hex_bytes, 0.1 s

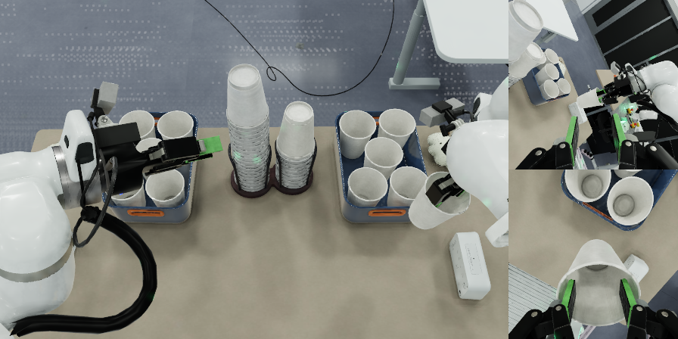R 343 797 461, -13 99 6, 86 8 50, 57. L -80 612 442, 87 25 41, 41 -84 -35, 44. Camera 1058, -1 83 55, 100 2 0

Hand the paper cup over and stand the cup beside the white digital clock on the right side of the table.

7D188B8627B579D8925D67F681A7DD7FB80397D819
